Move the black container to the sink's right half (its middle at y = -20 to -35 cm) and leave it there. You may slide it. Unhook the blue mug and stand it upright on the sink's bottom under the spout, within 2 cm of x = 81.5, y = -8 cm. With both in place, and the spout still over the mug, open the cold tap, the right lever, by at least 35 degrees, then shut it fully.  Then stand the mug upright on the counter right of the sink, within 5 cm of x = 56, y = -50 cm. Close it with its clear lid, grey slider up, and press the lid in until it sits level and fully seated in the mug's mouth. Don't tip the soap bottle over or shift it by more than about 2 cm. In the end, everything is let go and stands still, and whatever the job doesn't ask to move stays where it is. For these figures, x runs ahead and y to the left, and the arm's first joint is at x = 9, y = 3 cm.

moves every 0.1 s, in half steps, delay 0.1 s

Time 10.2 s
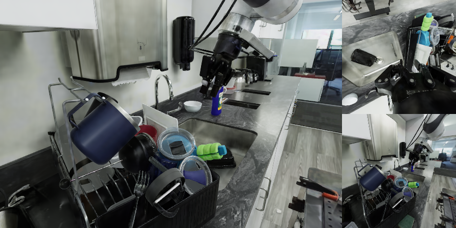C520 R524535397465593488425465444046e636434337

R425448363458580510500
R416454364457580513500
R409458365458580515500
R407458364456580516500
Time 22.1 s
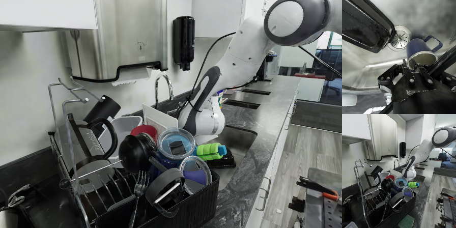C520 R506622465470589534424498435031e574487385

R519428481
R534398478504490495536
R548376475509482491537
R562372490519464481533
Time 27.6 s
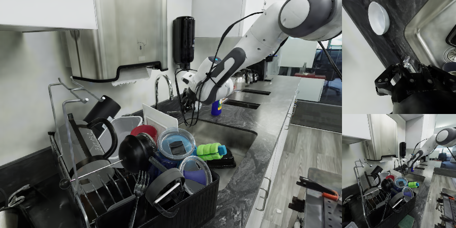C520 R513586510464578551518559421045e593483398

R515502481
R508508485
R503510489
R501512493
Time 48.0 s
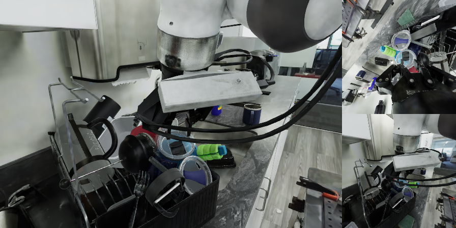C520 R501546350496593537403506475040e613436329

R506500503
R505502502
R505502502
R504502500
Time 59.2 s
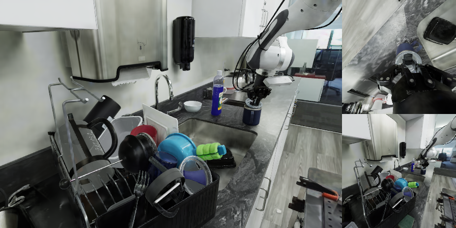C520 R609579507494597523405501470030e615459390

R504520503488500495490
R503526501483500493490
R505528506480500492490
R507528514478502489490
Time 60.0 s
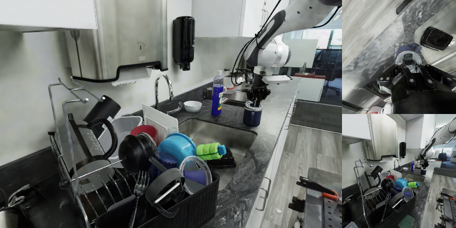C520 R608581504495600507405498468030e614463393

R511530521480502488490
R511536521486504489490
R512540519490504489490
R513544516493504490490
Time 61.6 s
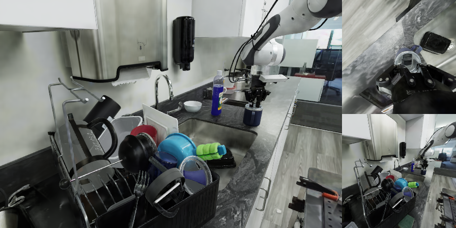C520 R608583505498600497405497468038e613468397

R510550515498502492500
R510554515498502492500
R510554515498502492500
R510554515498502492500
R510554515498502492500
R510554515498502492500
R510554515498502492500
R510554515498502492500
R510554515498502492500
R509554513498502492500
R507540510498502492500
R505528506498502492500
R505504506498502492500
R505480506498502492500
R505450506499504494500
R505420506499504494500
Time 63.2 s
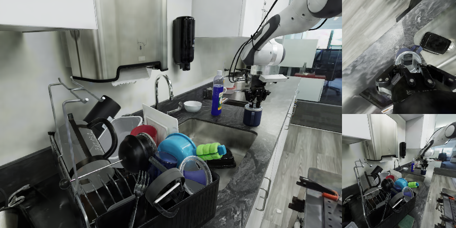C520 R608582505498600497405497468039e614468397

R505396506499504494540
R507382505499504494540
R509392504499504494540
R510406506499504494536
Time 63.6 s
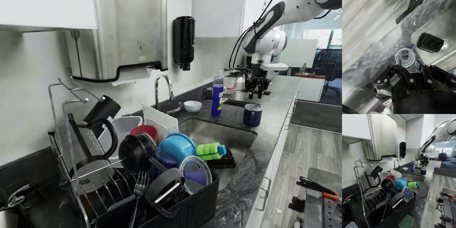C520 R607567505498600497405497468056e615463393

R512444505498504492527
R513476507498504492518
R511500508498504492508
R512510510498504492500
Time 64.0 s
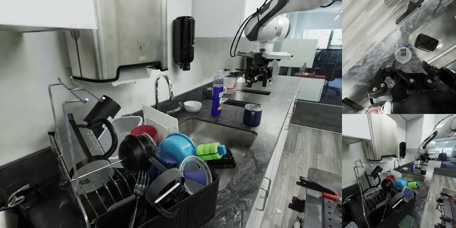C520 R607557504498600497405497468088e616460391

R512510510498504492500
R512510510500504491500
R508510512499502494500
R504508512
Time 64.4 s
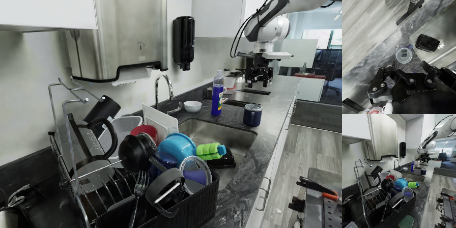C520 R608557504500600496405498469088e616460391

R501504511
R502502508
R502498504
hold
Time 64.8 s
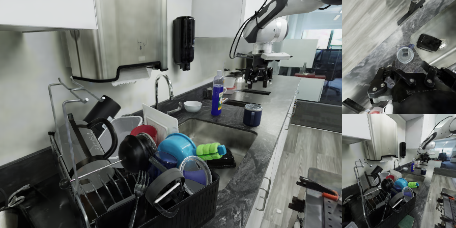C520 R609558506501600496405500469088e615461392

hold
hold
hold
hold
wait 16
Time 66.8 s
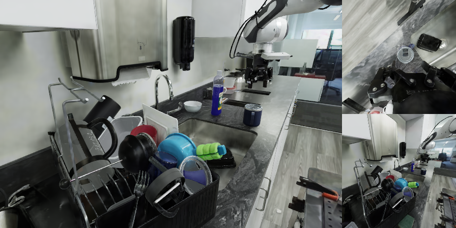C520 R609558506501600496405500470088e615462392

hold
hold
hold
hold
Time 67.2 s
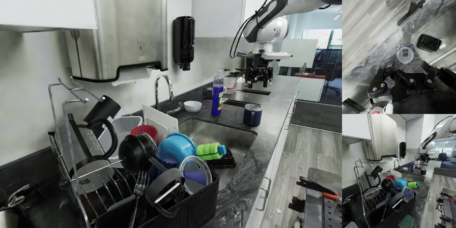C520 R609558506501600496405500470088e615461392

done
